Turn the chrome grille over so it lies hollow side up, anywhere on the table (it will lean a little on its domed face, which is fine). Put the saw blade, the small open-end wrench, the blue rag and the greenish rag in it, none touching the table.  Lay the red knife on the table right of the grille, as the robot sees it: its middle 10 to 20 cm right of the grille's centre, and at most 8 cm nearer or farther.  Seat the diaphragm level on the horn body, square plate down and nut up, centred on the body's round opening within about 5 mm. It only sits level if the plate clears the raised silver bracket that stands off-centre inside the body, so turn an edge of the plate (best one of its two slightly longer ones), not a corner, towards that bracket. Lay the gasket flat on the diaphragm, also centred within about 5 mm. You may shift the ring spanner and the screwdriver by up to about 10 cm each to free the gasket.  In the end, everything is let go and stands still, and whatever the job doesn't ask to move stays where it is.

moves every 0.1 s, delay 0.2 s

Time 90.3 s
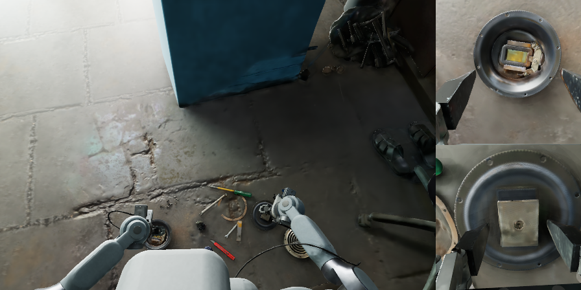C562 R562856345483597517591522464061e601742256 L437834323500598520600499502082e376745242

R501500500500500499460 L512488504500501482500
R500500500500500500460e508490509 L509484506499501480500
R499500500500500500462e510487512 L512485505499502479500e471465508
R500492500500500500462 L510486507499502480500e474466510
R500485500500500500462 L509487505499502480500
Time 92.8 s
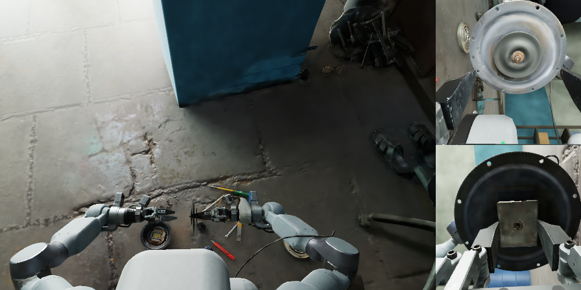C562 R484802330400498496498600500039e594741277 L467802332600500501500400501082e374735272

R504498503
R504498502
R503499502
hold
hold
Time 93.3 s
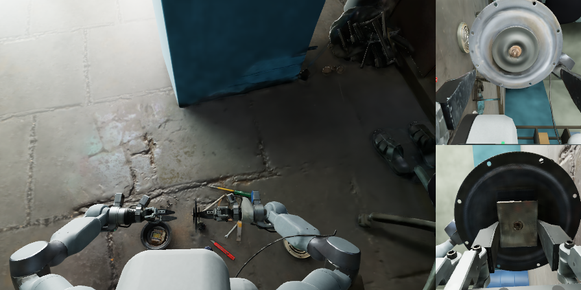C562 R486802331400499497499600501039e595740277 L467802332600500501500400501082e374734273

hold
L518500501
L535500502500499499500
L545497500
L543498499
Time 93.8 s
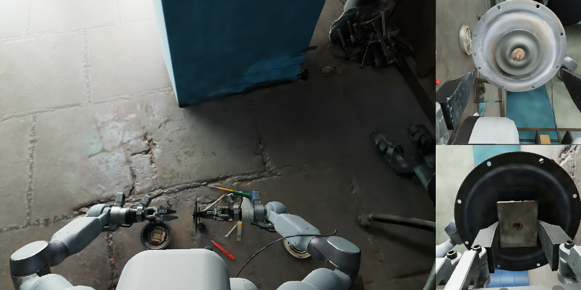C562 R486802331400499497499600501039e595740277 L470803333600501503501400501082e375734274

L527498500e505500510
L515498500e502495511
L505501498
L503501499
L502500499
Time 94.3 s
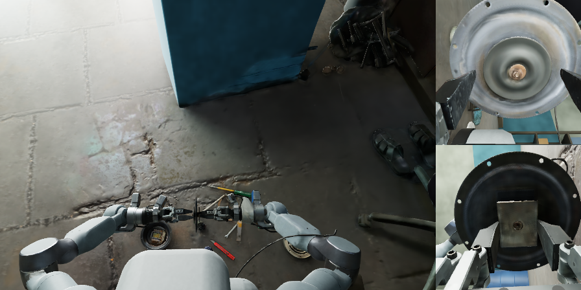C562 R486802331400499497499600501039e595739277 L484802332600499503499400501082e378736276

L502500499
L502500499
L502500500
hold
L501500500500500500460
L500500500500499500460
L500500500500499500460
L500500499500500500460
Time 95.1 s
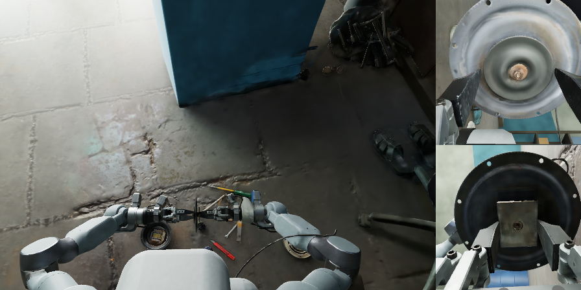C562 R486802331400499497499600501039e595739277 L485802332600499503499400501071e378736277

L500500499500500500460
L500500500500500500460
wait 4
R500500499500500500518
R500500499500500500518
R500500500500500500516
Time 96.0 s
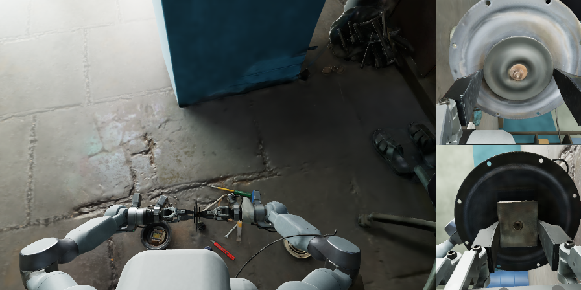C562 R486802331400499497499600501039e595739277 L485802332600499503499400501069e378736276

R501501500500500499506
hold
hold
hold
R526504501500500497500
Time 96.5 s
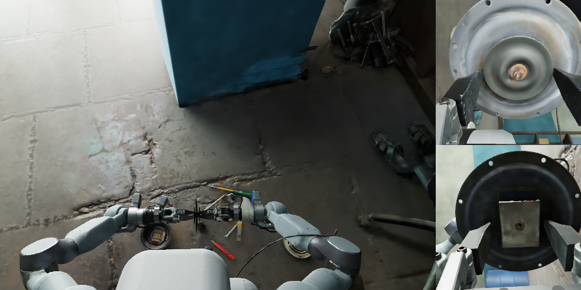C562 R486802331400499497499600501055e596739277 L485803332600499503499400501069e378736276

R552507501500500495500
R569516501501500486500 L487504498500500504490
R569523497502499479500 L475508497500501508490e483480502
R568521495503498477500e534456495 L471518494501502521490e472465499
R566521494503497477500e529457497 L477525492502503531490
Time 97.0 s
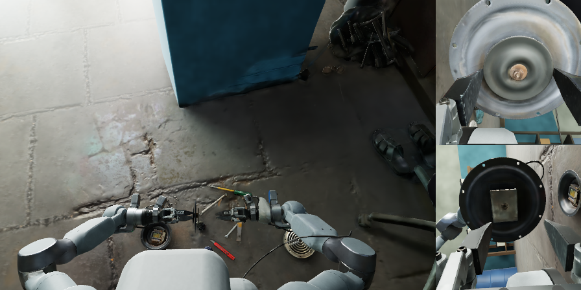C562 R507807330401513497513599501055e604731275 L482804332600503503503400502069e376734276

R566522493503497477500 L482521489502504532490
R567522493503498477500 L486520488501505531490
R568522493502498477500 L487520489501505531490
R567521494502498478500 L485521490501505532490e492478508
R567522495503498478500 L485522489501505532490e498483514
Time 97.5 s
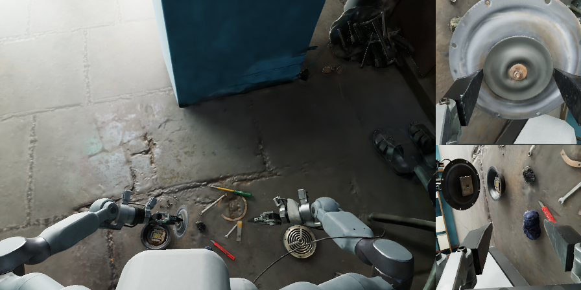C562 R542819327415553495552585506055e617713270 L467820329583556500556417497069e364719274

R568523494503498477500 L484523489502505533490
R568522494502498477500e507480495 L485524488501505533490
R567521495502498477500e506483496 L488523488501505532490
R569522495502498477500 L485524490501505532490
R568523495503498477500 L483526489501504532490
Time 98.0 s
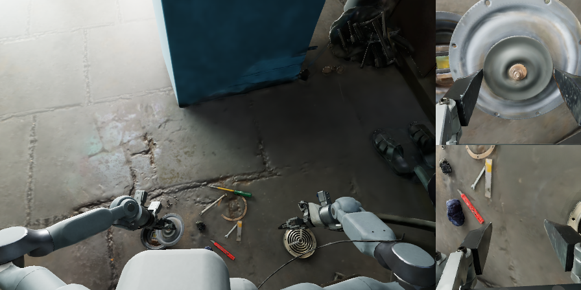C562 R578831323444583495582556510055e622702265 L454835325534594499594466490069e366715281

R567526496502498481500 L492516493500503518490e525510526
R566528496501498485500 L500506497500501505490e510498514
R566535497500500492500 L495500504
R565538498 L499499502
R545525497
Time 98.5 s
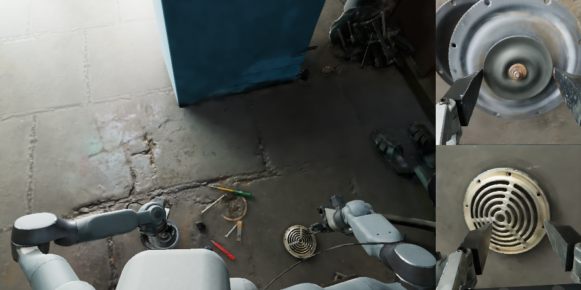C562 R611844321473596496595527514055e622701265 L449843321501600500599499486069e376720292

R525509497499501497500
R504501499
hold
hold
hold
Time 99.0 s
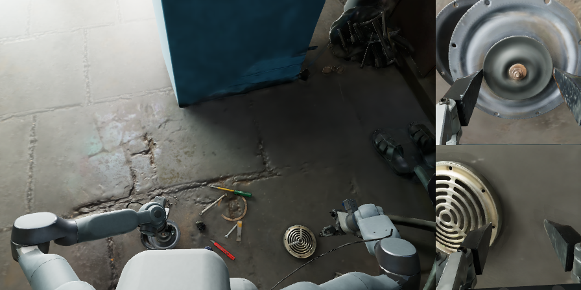C562 R625852320475597496596525513055e618709271 L449842322501600500599500486069e376720292

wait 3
L487506502
L473512503
L465518503
L470520501
L484520499
L491520499
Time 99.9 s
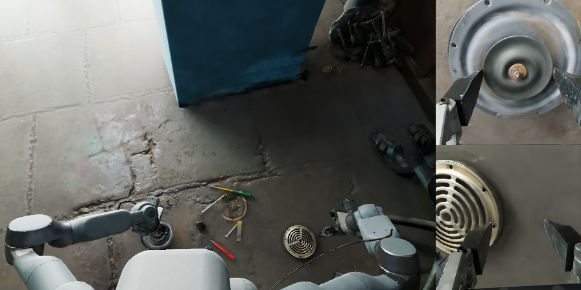C562 R625852320475597495596525514055e618709271 L441847323501600501599499485069e374718290

L497515499e505500507
L499510498e504497508
L498504501
L498502502
L498502502
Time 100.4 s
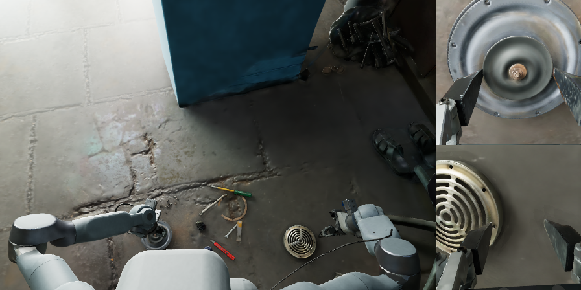C562 R625852320475597495596525514055e618709271 L438853323501600500599499485069e375719291

L498502501
L498502501
L498502501
L498502501
L498502501
L498501501
L498502501
L498502501
L498502501
L498502501
R497514498500501500468 L498501501500500499514
R493528496500502500468 L498501501500500499513
R495527494499501500476 L500484501500500500511
R502516497500501499492 L502466501
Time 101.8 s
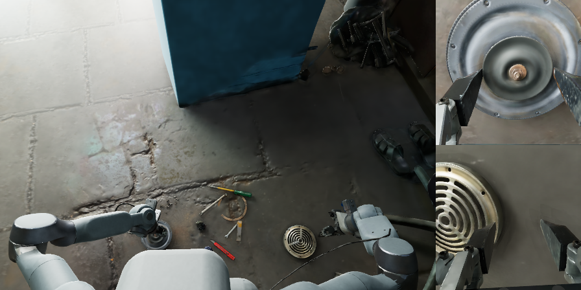C562 R623855320475597496596526513039e618710271 L438854323501600500599499485073e375718292

R506506500 L515450503
R503502498 L525445503
L519465501
L508487501
L498500498
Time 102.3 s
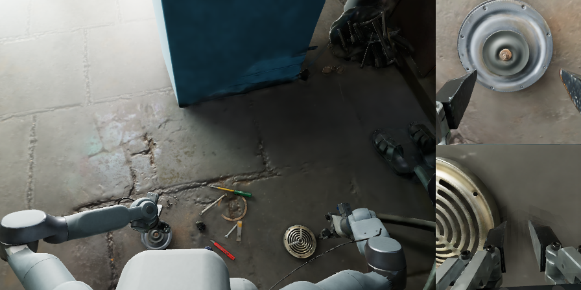C562 R622861319475597496596525513024e615716273 L443835324501600500599499485080e372713292

L498501499
L498501499
hold
hold
hold
hold
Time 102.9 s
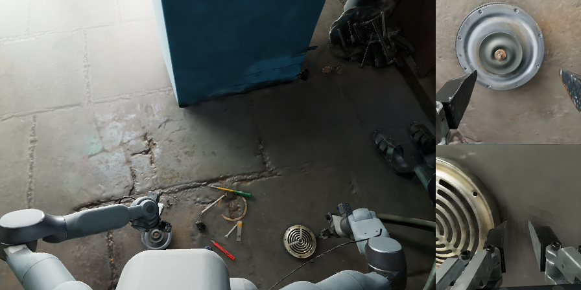C562 R623861319475597496596525512024e615715273 L444834324501600500599499485080e372712292

L530504497506511493500
L560507496512523487500
R495500499 L577508486513528485500
R490500499 L577507488513528484500
R481501497 L574507489513528484500
R475501496 L572508491514528485500
R471500495 L571509491514528486500
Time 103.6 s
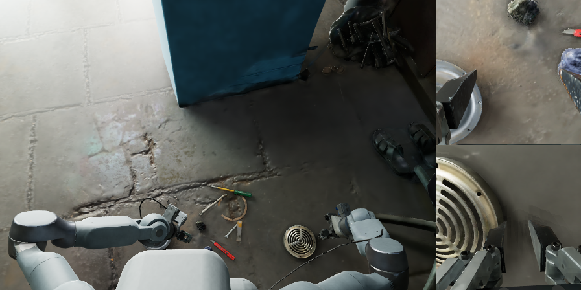C562 R621861319476597496596524512024e615715272 L475837321529595516582484445080e377718294

R469500495 L570510491514528486500e528524509
R470500495e502493502 L569510493514527486500e531526508
R471500495e502493503 L569511494513526486500
R472499495 L570511496514528485500
R472499496 L567514497515528486500
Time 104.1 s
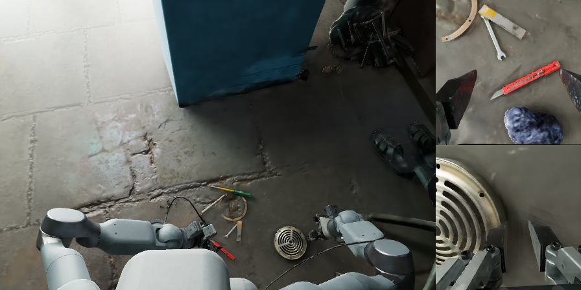C562 R608861317476597496596525511023e617712270 L512840315562577514539486409080e391729299

R471499496 L554525500511519491500e549530500
R471499496 L545533502507511495500e547534490
R471499494 L535541503503504498500
R471500494 L530545505
R477500495e498497506 L517536506
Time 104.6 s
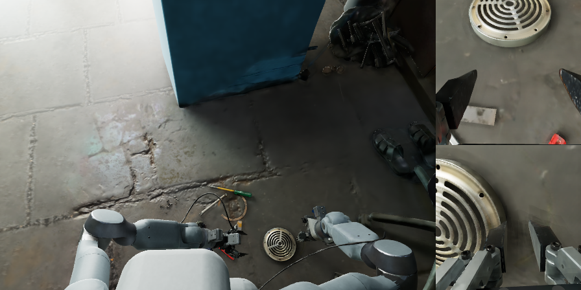C562 R596861316476597496596524512023e618711270 L543849311579562500502499400080e415741301

R482500497e498497508 L508525505e521517484
R491499499 L502512505e507510489
R495499500 L502503502
L503498501
L503498501
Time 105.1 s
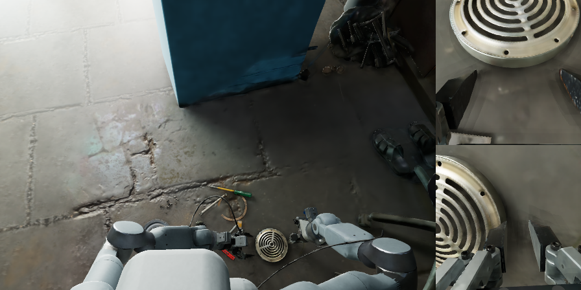C562 R588861315475597496596525512023e618710271 L549862312578562501502499400080e428750294

L503498501
L503498500
L502498500
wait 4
R504500499500503500500 L505498501
R509500497500506500500 L510496502
R509501494500507500500 L512496502
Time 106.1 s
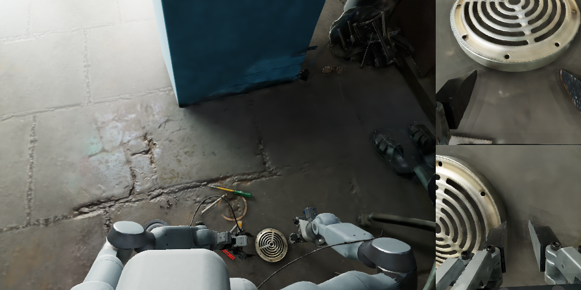C562 R588861315475597496596525511023e618710271 L550862312578562501502499400080e429750294

R505501493500507500500 L509499503
R501500495499504500500 L506501502e504506492
R500500497 L506501501e504507491
R494500500e499497506 L506501500
R486500499e498497507 L505501500
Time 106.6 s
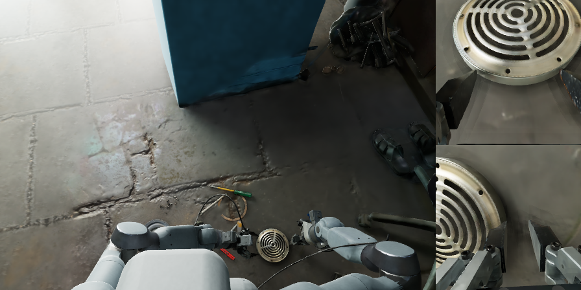C562 R590861313474597498597526502023e619709269 L555860313578562501501500400080e432751294

R486500499 L504500499
R487500498 L504499499
R487495498 L503498499
R486490498 L503498499
R485483498500500504500 L503497499
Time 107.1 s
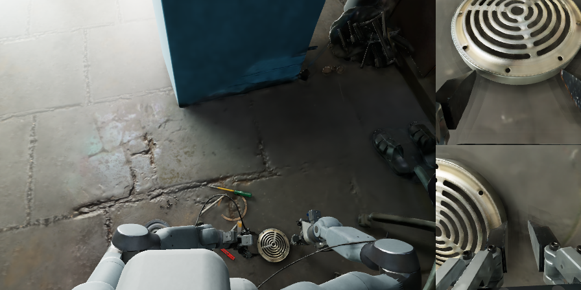C562 R590861313477597499597523502022e619708270 L555861313578562501501500400082e432752292

R483478498500500506500 L502496499e497504494
R480475498499500510500 L502495499e496504493
R478474500499499512500 L502495500
R478476499499499515500 L503494499
R476477499499499518500 L503494499
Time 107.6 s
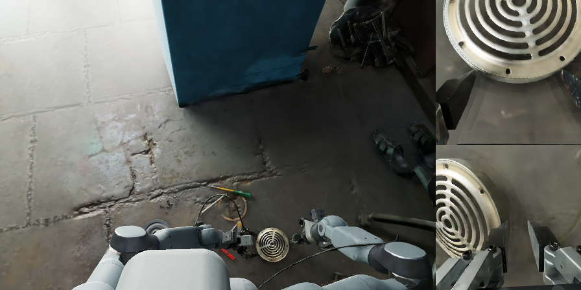C562 R587852313470595499595530501022e621703267 L554861313578563501501500400082e431752291

R476480498498500520500e498498506 L505493499
R478482498498500520500e496503510 L506492499
R480486498498499521500 L506492499
R480487498499499522500 L505493499e497504494
R483491496498500520500 L504494498e497505493
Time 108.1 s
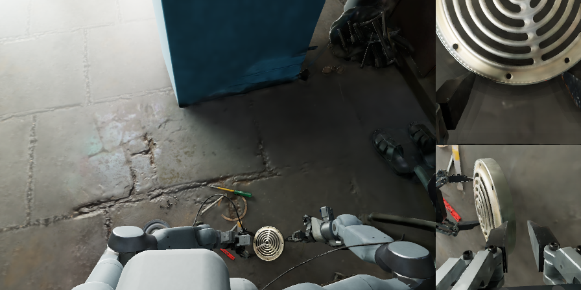C562 R578841313441581499581559502021e621701268 L552862313577564501502500400083e429752291

R487493495498500519500 L504495496499499497500
R489495495498500517500 L503496496
R492497495498500515500 L502496497
R487490496498500512500 L499497498
R482483496499500509500 L496498499
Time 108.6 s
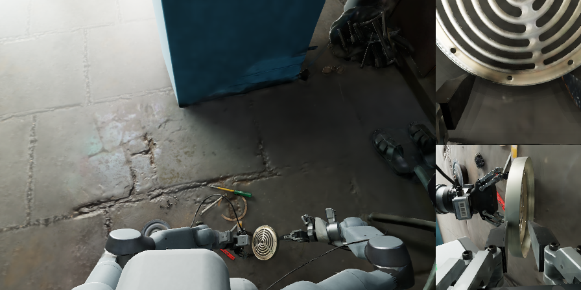C562 R569834313416554498554584502022e616712274 L551862313578563502502500400082e427753289

R480484497499500509500 L489493498
R480489499500500509500 L481489498
R483495499500500506500 L486468501
R486496498499500505500 L497447501e464489501
R484495499499500503500 L515437500e475491501
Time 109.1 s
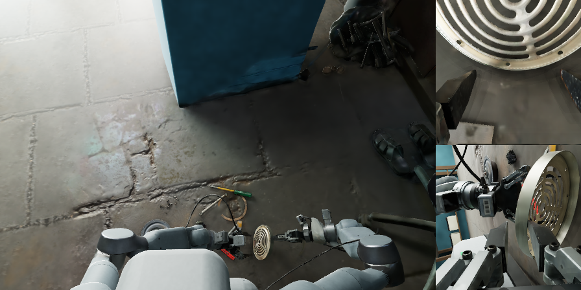C562 R560828312408540498540592502022e613716275 L546858313578563501502499400081e421752289

R481496499 L523440498
R478495499 L513462498
R473494500 L498482500
R470496499 L483501500
R470497498 L481503499
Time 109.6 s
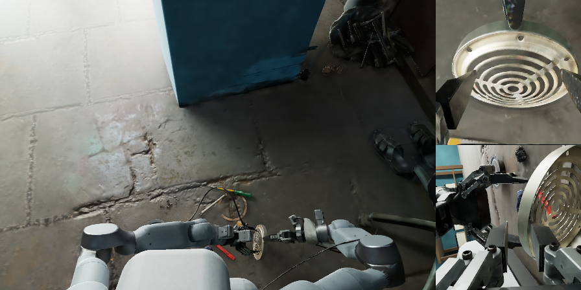C562 R551826312407537497537593501022e613716275 L550835313579561501502500400081e411748292

R472499498 L479504499
R473500499 L479504498
R478501500 L483504498e488500492
R482501499 L487504498e491501492
R491501499 L494502498
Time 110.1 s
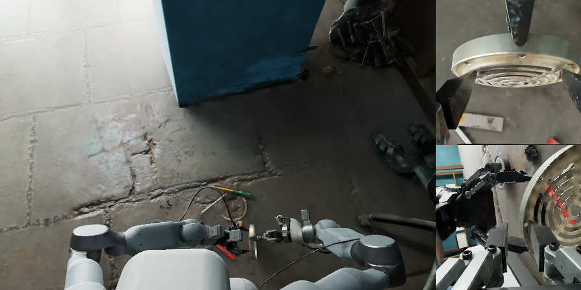C562 R537826312407537497537593501022e614716275 L541836313579562502502500400081e404746290

R496501499 L498501498
hold
hold
hold
R500501499500500500478
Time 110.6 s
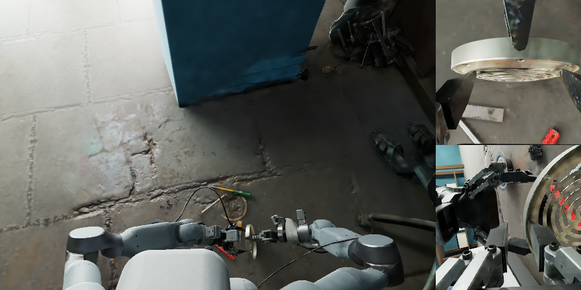C562 R534826312407536497536593501022e613716276 L539837313579562502502500400081e402746289

R500500500500500500478
R500500500500500500486
hold
hold
hold
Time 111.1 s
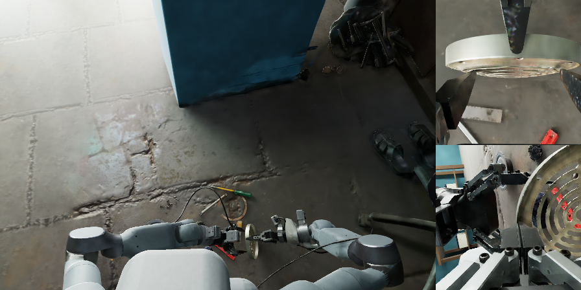C562 R534826312407536497536593501002e613716275 L539837313579562501502499400081e401745288

R502502500500500496498 L475488499
R504504501500500492498 L451475498
R505503503501500487498 L433477503500500501500
R505504503501500483498 L434480503500501501500
R504507501501500479498 L429488504500500502500e454472474
R503512500501499476498 L427492505500500503500e459473470
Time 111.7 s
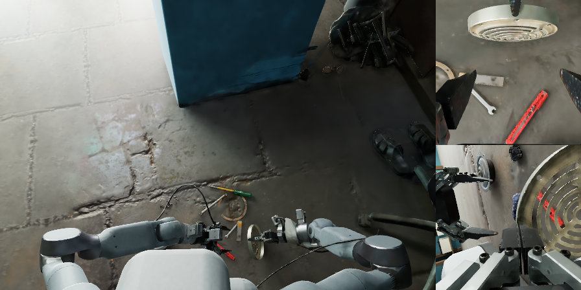C562 R537830312414551497551586500002e616711274 L518830313578562501502499400081e386737285

R502517500501499475498 L428494504
R502521501501499474498 L428494506501499502500
R503525500501499473498 L425496506501499503500
R501526500501499474498 L426495507500500503500
R501527500501499475498 L425495508500499503500
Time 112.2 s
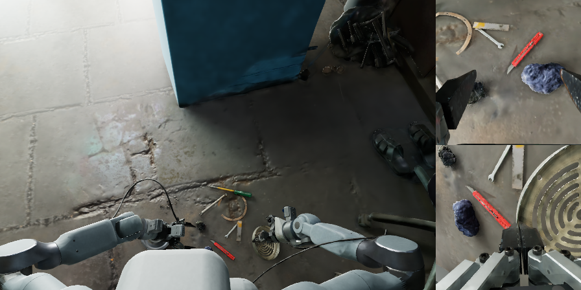C562 R543842312448585497586552499002e618706273 L482827315576565500502499400081e366722273

R502528500501499476498 L423496510501498504500e483478474
R500524498500499479498 L423497508501499504500e486481475
R499520496500500482498 L424497507500499503500
R500515498500500487498 L422497507500499503500
R500512498500500490498 L421497508500499504500
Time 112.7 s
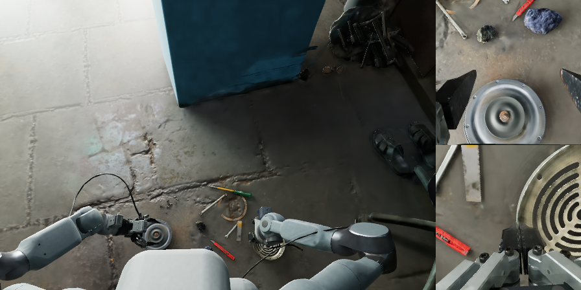C562 R545855313489599497599511500002e609715284 L445824319573568500501499400081e356710262

R503508499500500494498 L421497509500498504500
R501505498 L421496509501498503500
R504503498 L450498507501498503500e499500494
R502502498 L479500506e500503495
R501501498
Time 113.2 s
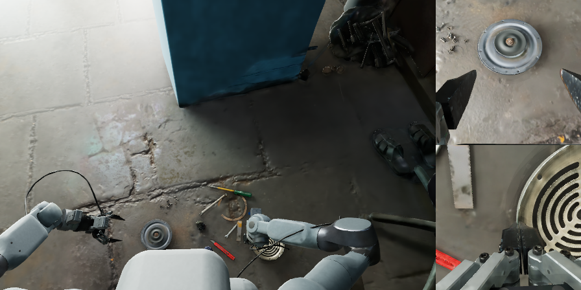C562 R545859313500600496600499500002e603720289 L409822322570572500501499400081e353704258

hold
hold
hold
hold
hold
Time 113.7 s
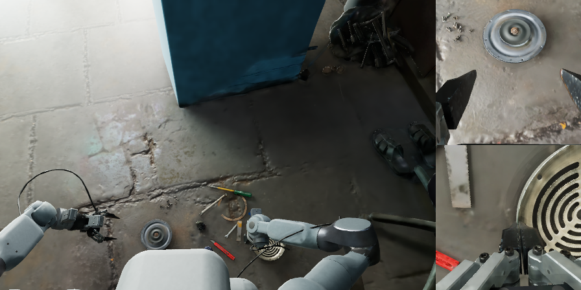C562 R545860312501600496600499500002e603721289 L407822323569572501503499400081e353704257

hold
R500500500500500500522
R500500500500500500522
R500500500500500500518
R500500500500500500506
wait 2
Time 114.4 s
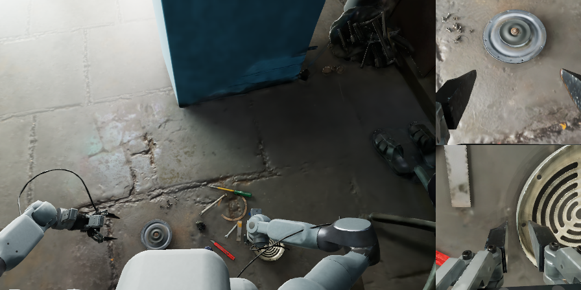C562 R545860312501600496600499500022e603720289 L407822323569572501502499400081e353704257

hold
R499483501
R498466502
R484470517502503501500
R468483529503505502500
R461499536503506502500
R465508539503507501500e473523512
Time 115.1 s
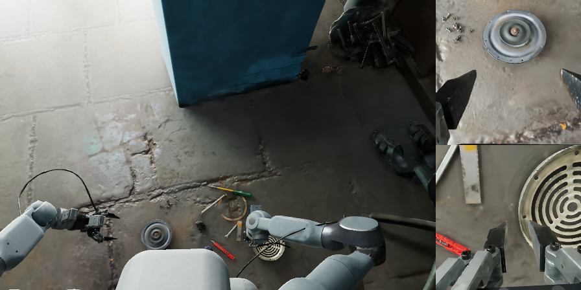C562 R542851315500600496600500497023e605717289 L407822323569572501502499400081e353704257

R482507525502505500500e484517504
R496503508
R504501500
hold
hold
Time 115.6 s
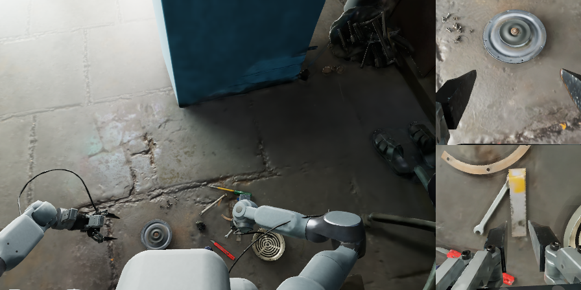C562 R530852326498600499600501490023e597724294 L407822323569572501502499400081e353704257

hold
hold
hold
R501519501500500500515
R502537502500501500515
R503532499499501500511
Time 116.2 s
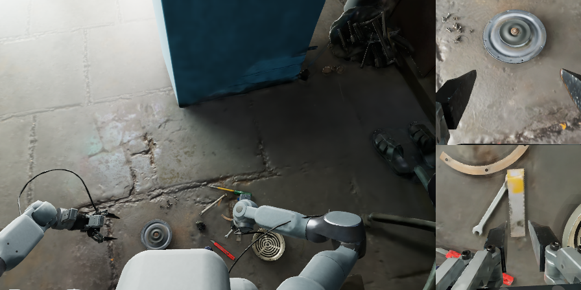C562 R531853327499600500599501490025e596724294 L407822323569572501502499400081e353704257

R505518499
R502506502
R499503501
R500503500
R500503500
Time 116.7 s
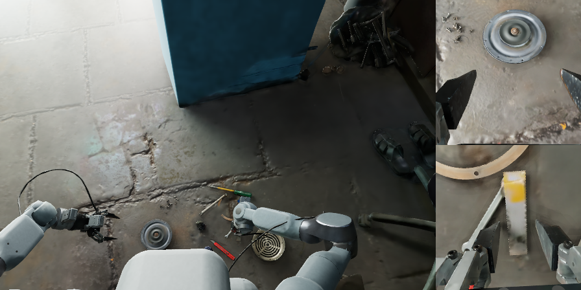C562 R531862327498600498599502489038e593728294 L407822323569572501502499400081e353704257

R500503500
R500503500
R500503500
R500503500
R500503500
R500503500
R500503500
R500503500
R500503500
R500502500501500500462
R500502500501500500462
R500500500501500500472
R500499499500500500481
R500486499500500500481
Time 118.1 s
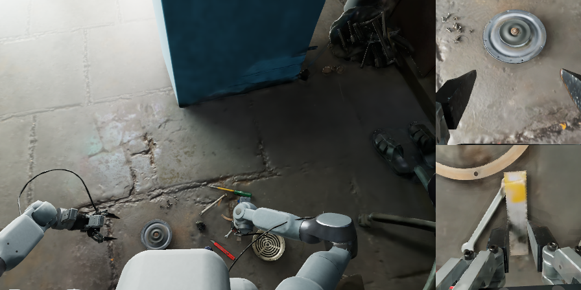C562 R531863327498600499599502489020e593728294 L407822323569572501502499400081e353704257

R500473500500500500481
R514466497501504500490
R528466490501508501490
R548480479500512500490
R553491475501515500490e539482459
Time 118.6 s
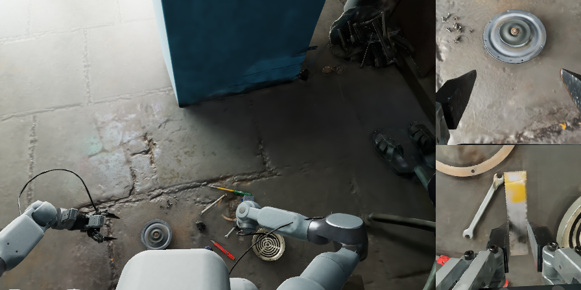C562 R536853324499600499599501485020e600723290 L407822323569572501502499400081e353704257

R557500471500516501490e535484455
R557502469499516501490
R536517482500510500490
R514532492500503500490
R500528497
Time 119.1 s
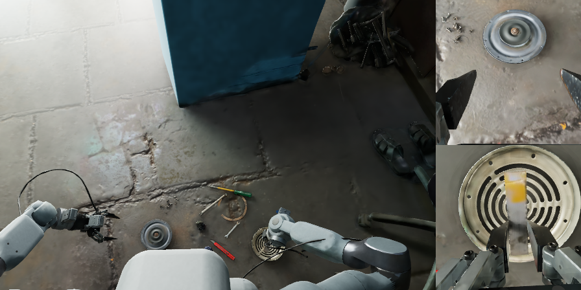C562 R563851311499600499592501460020e616714273 L407822323569572501502499400081e353704257

R504516498
R501506501
R499503500e500504496
Re501503496
hold
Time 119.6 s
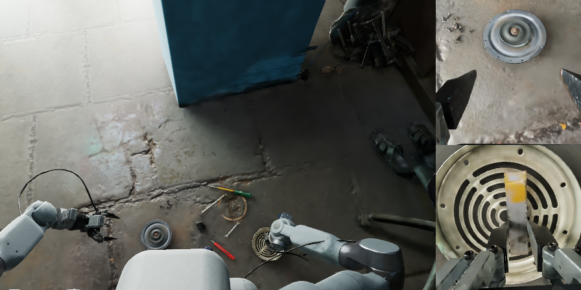C562 R565859310499600499591501458020e614717273 L407822323569572501502499400081e353704257

hold
hold
R500500501501500500514
R500500500501500500513
R499500499500500500511
hold
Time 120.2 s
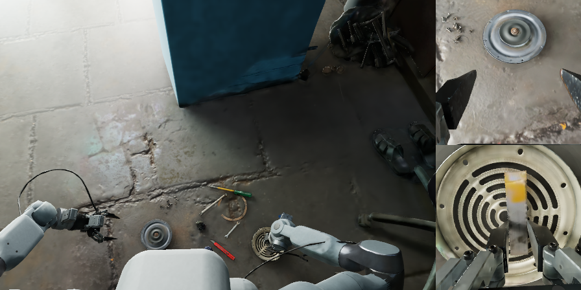C562 R565860310499600500591501458024e614718272 L407822323569572501502499400081e353704257

hold
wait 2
R495477502
R490455504500501500500
R463465520501507501500
R439488529501513501500
